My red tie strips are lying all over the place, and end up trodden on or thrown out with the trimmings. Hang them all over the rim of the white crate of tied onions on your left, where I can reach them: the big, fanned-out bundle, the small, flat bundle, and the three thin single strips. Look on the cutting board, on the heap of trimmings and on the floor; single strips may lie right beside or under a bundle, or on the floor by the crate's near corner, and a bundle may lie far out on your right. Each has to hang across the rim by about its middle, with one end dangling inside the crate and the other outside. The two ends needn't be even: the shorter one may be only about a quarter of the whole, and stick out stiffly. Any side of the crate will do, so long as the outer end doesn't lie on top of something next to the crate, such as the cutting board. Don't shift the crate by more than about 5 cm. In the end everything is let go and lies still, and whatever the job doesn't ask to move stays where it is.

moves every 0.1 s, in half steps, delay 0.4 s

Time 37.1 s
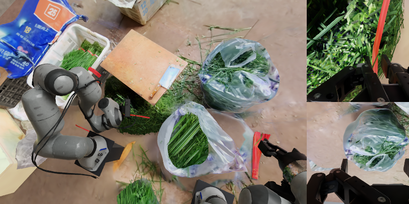C572 R585667252519588544407501537087e513624119 L394793307500600500502500400022e375632315

L498504500
L498504500
L498504500
hold
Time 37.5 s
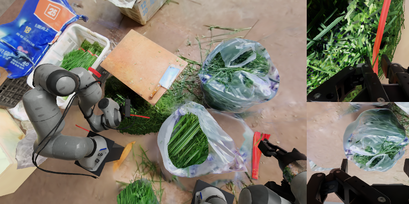C572 R585667252519588544407501537087e513624119 L394793308501600500502500400022e377632314

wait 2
L500502498500500500478
L500502498500500500478
L500502498500500500481
L500502500500498500492
hold
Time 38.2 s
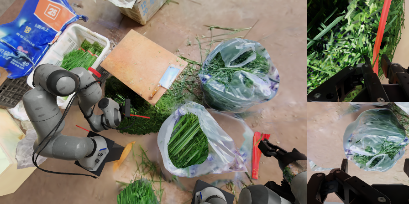C572 R585667252519588544407501537087e513624119 L394793308500600500502500400021e377632314

hold
hold
hold
hold
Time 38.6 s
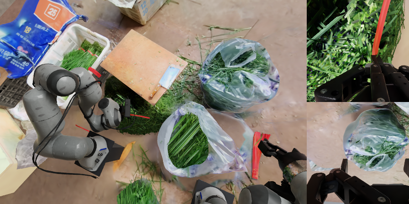C572 R585667252519588544407501537087e513624119 L394794307500600500503500400001e377632314

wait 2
L503472505
L507444513
L521408530500504500499
L531396540
L542398552500508500499
L542402561500514500499e530424332
L539384567500516500499e461426357
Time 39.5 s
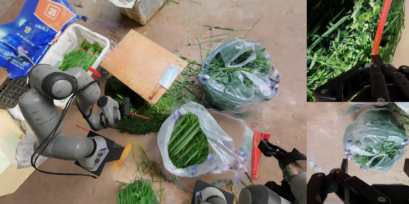C572 R585667252519588544407501537087e513624119 L394790309500600500503500400001e377627310

L549354565498520498499e391420372
L537330549495522497499e310420387
L511320534494522501499e262436401
L490360521497516503499e299458428
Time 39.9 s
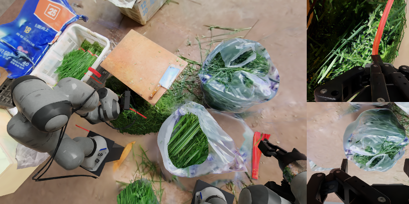C572 R585667252519588544407501537087e513624119 L398774319499600501497501400001e387608281

L481404508499510504499e349476452
L484450499499504506499e407492477
L495486495
L511506494
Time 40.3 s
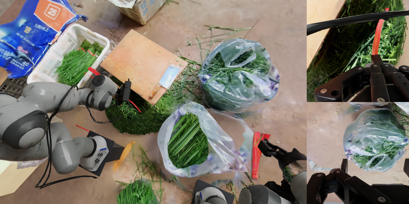C572 R585667252519588544407501537087e513624119 L405754328502600500488501401001e373599268

L509502496
L505496497
L505496495
L503498495
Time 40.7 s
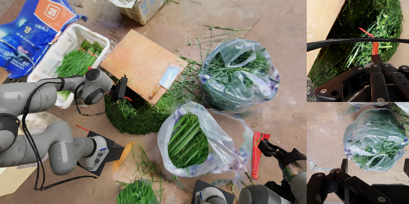C572 R585667252519588544407501537087e513624119 L402745329499600500485500401001e356596263

hold
hold
hold
hold
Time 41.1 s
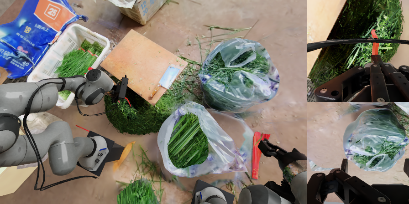C572 R585667252519588544407501537087e513624119 L403745328499600500485500401001e357596263

hold
hold
hold
hold
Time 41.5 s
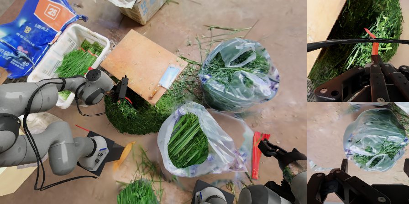C572 R585667252519588544407501537087e513624119 L403745328500600500485500401001e357596263

hold
hold
hold
hold
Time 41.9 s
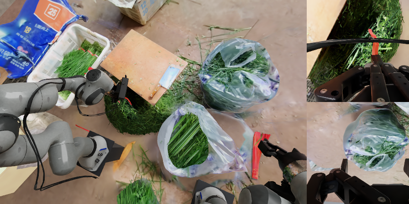C572 R585667252519588544407501537087e513624119 L403745328500600500485500401001e357596263

hold
L478488511
L458476523
L440472533
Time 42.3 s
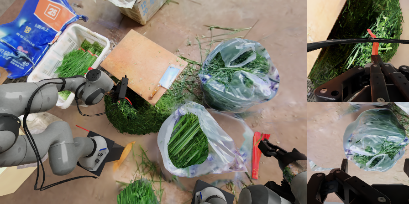C572 R585667252519588544407501537087e513624119 L403745328500600500485500401001e356596262

L437480532
L445490528
L445492530
L439492531
L439494531
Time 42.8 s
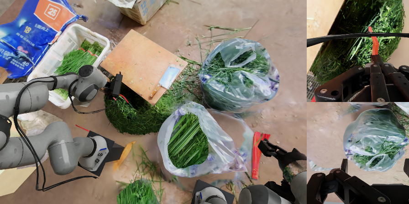C572 R585667252519588544407501537087e513624119 L394741333500600500485500401001e349597260

L441496531
L441496531
L441498531
L441500531500504500499
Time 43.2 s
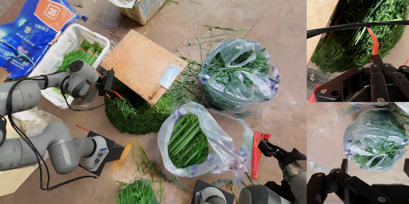C572 R585667252519588544407501537087e513624119 L382739339500600500485500401001e346597259

L440500533500506500499
L442500533500506500499
L442500533500512500499
L441502531500520502499
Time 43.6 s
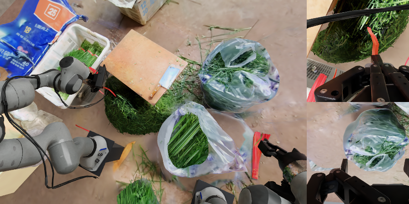C572 R585667252519588544407501537087e513624119 L370738345500600500484500401001e344597259

L439500531500518502499
L444500532500518500499e545500527
L440502533500520500499e569500536
L440502533500520502499
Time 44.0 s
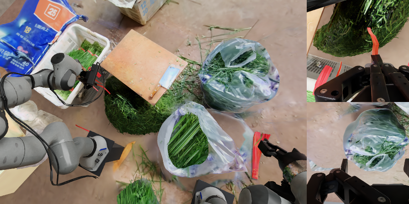C572 R585667252519588544407501537087e513624119 L358738351501600500477500403001e346598262

L442502535500520502499
L440502535500520500499
L440502533500520502499
L444502536500516502499
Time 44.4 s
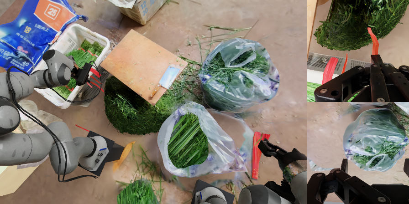C572 R585667252519588544407501537087e513624119 L345738357501600500463500407001e354598268

L440502537500512500499
L440506535498510500499
L445506538
L446504542
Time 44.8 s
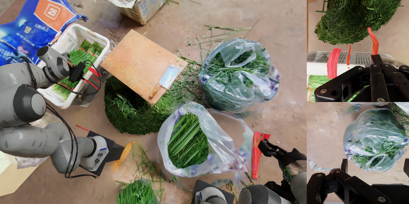C572 R585667252519588544407501537087e513624119 L334738364500600500450500414001e368601278

L443504539
L445508540
L444508543
L443508539
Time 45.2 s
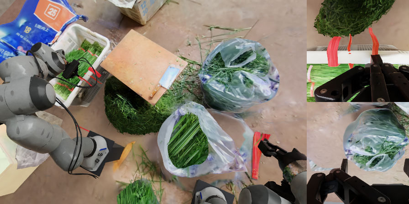C572 R585667252519588544407501537087e513624119 L322739371500600500445500416001e371606287

L464534524
L486560513
L493566508
L497562507
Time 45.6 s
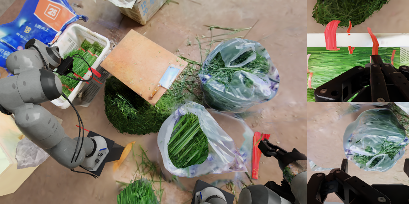C572 R585667252519588544407501537087e513624119 L310740378500600500445500416001e370612297

L504556501
L503562497
L500542500
L500528502
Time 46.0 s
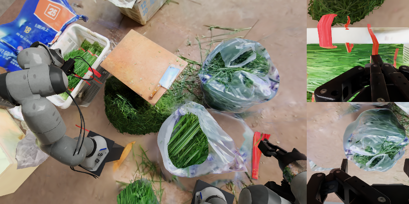C572 R585667252519588544407501537087e513624119 L307751380500600499445499416001e369619305

L500524502
L500532498
L498530500
L498520502
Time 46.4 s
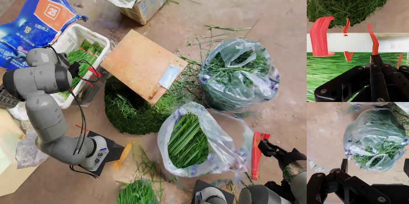C572 R585667252519588544407501537087e513624119 L309761380500600499445500416001e369624310

L497516503e491506506
L496516501
L498516500
L498514500
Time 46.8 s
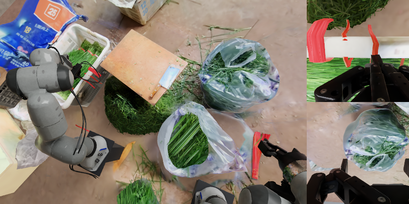C572 R585667252519588544407501537087e513624119 L309766379501600499445500416001e369626312

L498514500
L497508503
L497502503
L497500503
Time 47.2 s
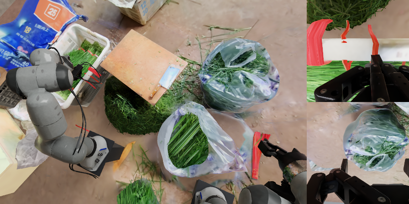C572 R585667252519588544407501537087e513624119 L310769379501600499445500416001e367627313

L496502501
L496502501
hold
hold
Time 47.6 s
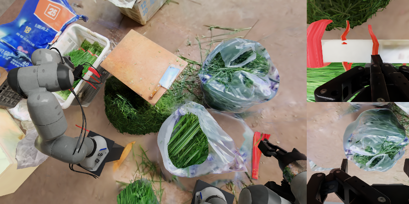C572 R585667252519588544407501537087e513624119 L310770379501600499445500416001e368628313

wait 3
L500498500500500500521
L500498500500500500521
L500496500500500500518
L500494498500500500509
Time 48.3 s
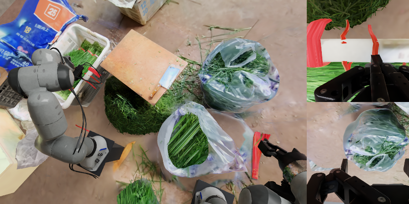C572 R585667252519588544407501537087e513624119 L309771379500600500445500416001e368628313

L502472498
L502452498
L520416488
L533396475
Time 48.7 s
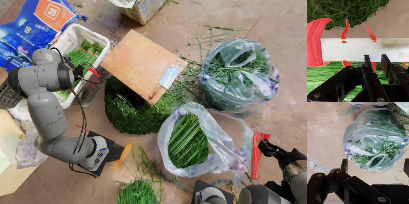C572 R585667252519588544407501537087e513624119 L309770379500600500445500416022e368628313

L528432478
L510478488
L491514496
L500506502
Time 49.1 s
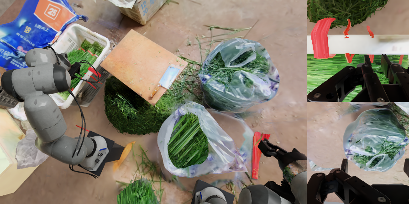C572 R585667252519588544407501537087e513624119 L311759379500600500445500417022e369622308

L505496503
hold
L499502496
hold
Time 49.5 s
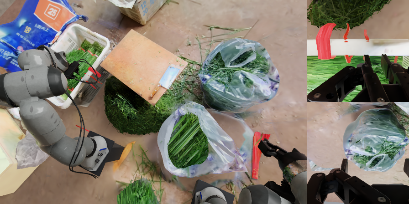C572 R585667252519588544407501537087e513624119 L313753377499600499445499416022e370617302

hold
hold
L495502497e496500501
L482506483500498498500e485498499
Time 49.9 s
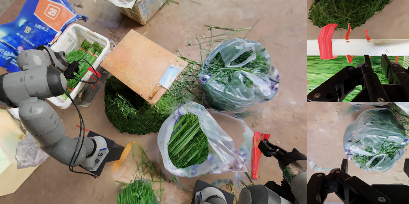C572 R585667252519588544407501537087e513624119 L313753377500600500445500416022e369616302

L464510467498496498500e471494498
L448512448498494498500e456488493
L439512435497494497500e446484485
L432514420497492497500e437482481
L428514411497492497500e431482476
L432514402499492496500e429478466
L435510395499492496500e430478458
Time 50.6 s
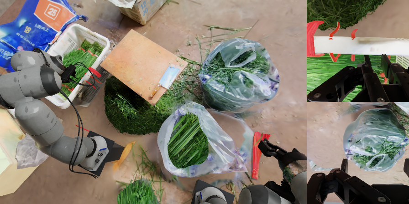C572 R585667252519588544407501537087e513624119 L307755370501600498447499415022e365615302

L437508389499492496500e430476449
L443504387502494498500e437476442
L452502390503494497500e445476434
L458498390504494499500e455478432
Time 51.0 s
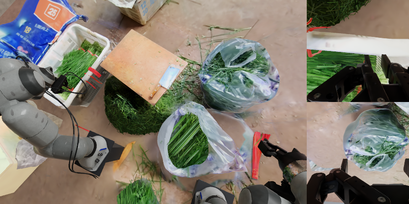C572 R585667252519588544407501537087e513624119 L290758349505600495454498411022e351611296

L465494393502496502500e465478430
L470492396503496503500e477478429
L479492400503496503500e485480432
L482490408505498503500e493482436
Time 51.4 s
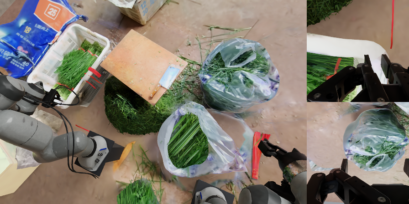C572 R585667252519588544407501537087e513624119 L280759328507600496458499409022e339607286

L488488415503498505500e502484442
L492488422503498505500e508486449
L496490433501498506500e510488459
L497492446e511490467
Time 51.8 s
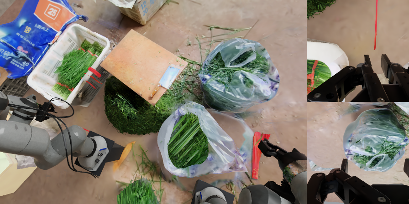C572 R585667252519588544407501537087e513624119 L272758303506600498462501408022e333603271

L499494455501500504500e511492475
L502496469e508494482
L502496481501500504500e508496490
L501498494e505498495
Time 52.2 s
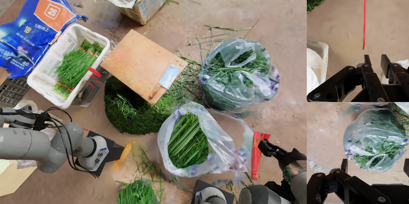C572 R585667252519588544407501537087e513624119 L271756289503600500463501407022e334600262

hold
hold
hold
hold
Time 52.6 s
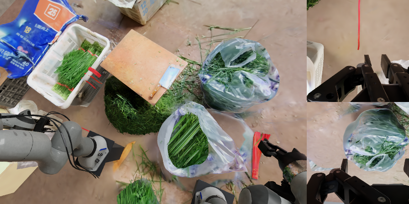C572 R585667252519588544407501537087e513624119 L271755282501600500463500407022e336599258

L500528502
L501558504
L499580506
L495578507
L497566507
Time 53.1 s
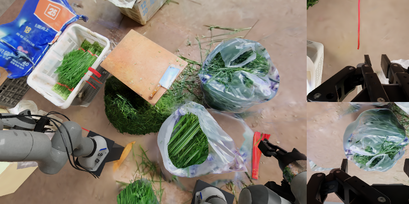C572 R585667252519588544407501537087e513624119 L271756282500600500463500407022e334600259

L499568504
L499572506
L497572507
L497570505
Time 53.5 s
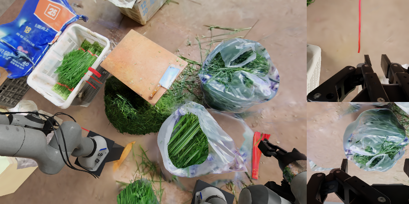C572 R585667252519588544407501537087e513624119 L271770283500600500463500407022e321607265

L497570505
L499572504500502500500
L499572506
L497572505
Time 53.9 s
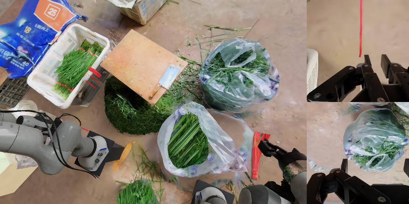C572 R585667252519588544407501537087e513624119 L272785284500600500463500407022e308618270

L497570505
L497572505
L499572504
L497572505
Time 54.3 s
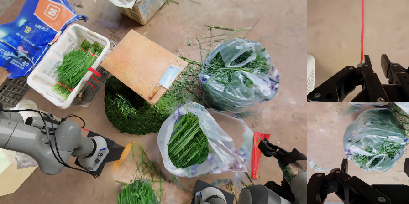C572 R585667252519588544407501537087e513624119 L272799284501600500462500407022e297631274

L497572505
L497572505
L499566504
L498544502
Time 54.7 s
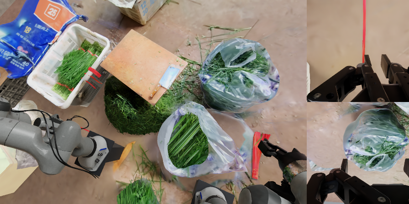C572 R585667252519588544407501537087e513624119 L273812285501600500462500407022e291644277

L497532503
L497528503
L498536502498502500500
L500532500
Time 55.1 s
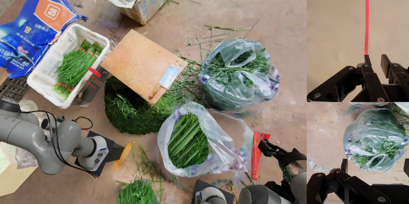C572 R585667252519588544407501537087e513624119 L273826286501600500462501407022e286658278

L498522498
L498516498
L498516498
L498518498
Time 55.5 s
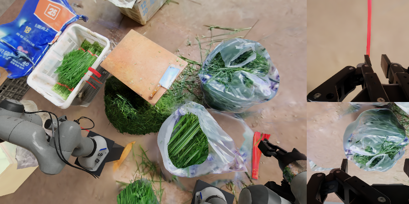C572 R585667252519588544407501537087e513624119 L273833287501600500462500408022e285665279

L498516498
L498516500
L498510498
L498504498
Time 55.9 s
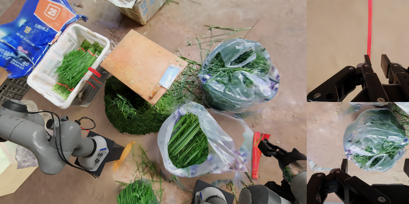C572 R585667252519588544407501537087e513624119 L273837287501600500462500408022e285669280

hold
hold
L498518498
L497536497
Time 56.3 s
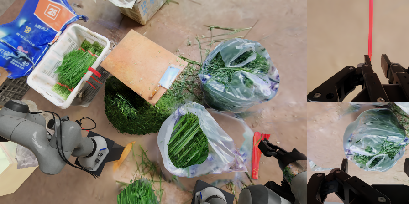C572 R585667252519588544407501537087e513624119 L273839287501600500462500408022e285672280

L499560496
L498566498
L496542501
L496532499
L498528498
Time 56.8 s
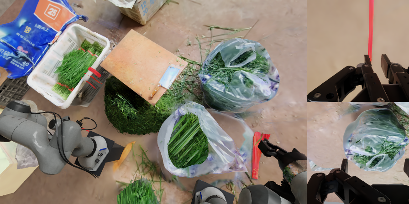C572 R585667252519588544407501537087e513624119 L273842287501600500462500408022e285674280

L498538498
L498526500
L498516498
L498514498
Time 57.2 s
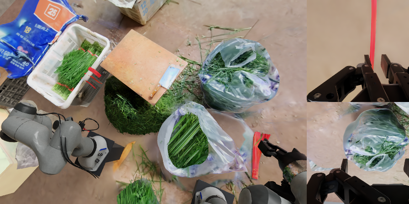C572 R585667252519588544407501537087e513624119 L273852287500600500462500408022e285684280

L500520498
L498516498
L498512498
L498510498
